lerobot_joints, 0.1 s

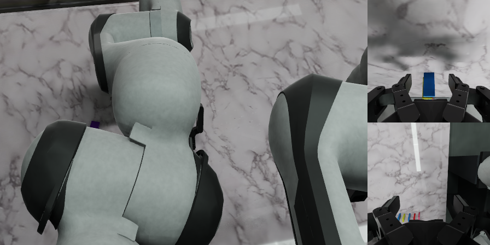R joints -28 -45 24 -154 18 109 29, 318 -223 302, -3 2 -100, -100 2 3, 85. L joints -36 55 23 -81 -29 86 -49, 482 -1 28, -70 0 -71, 0 -100 0, 60. Camera 111 25 945, 42 -5 -91, -12 -99 0
{"right_j1.pos": -28.2, "right_j2.pos": -45.0, "right_j3.pos": 23.9, "right_j4.pos": -154.2, "right_j5.pos": 18.3, "right_j6.pos": 108.6, "right_j7.pos": 29.0, "right_grip.pos": 100, "left_j1.pos": -36.2, "left_j2.pos": 54.8, "left_j3.pos": 23.2, "left_j4.pos": -81.0, "left_j5.pos": -28.9, "left_j6.pos": 86.2, "left_j7.pos": -48.9, "left_grip.pos": 71}

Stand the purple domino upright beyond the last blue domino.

{"right_j1.pos": -28.2, "right_j2.pos": -45.0, "right_j3.pos": 23.9, "right_j4.pos": -154.2, "right_j5.pos": 18.3, "right_j6.pos": 108.6, "right_j7.pos": 29.0, "right_grip.pos": 100, "left_j1.pos": -35.7, "left_j2.pos": 53.2, "left_j3.pos": 23.5, "left_j4.pos": -79.2, "left_j5.pos": -27.5, "left_j6.pos": 82.6, "left_j7.pos": -48.4, "left_grip.pos": 100}
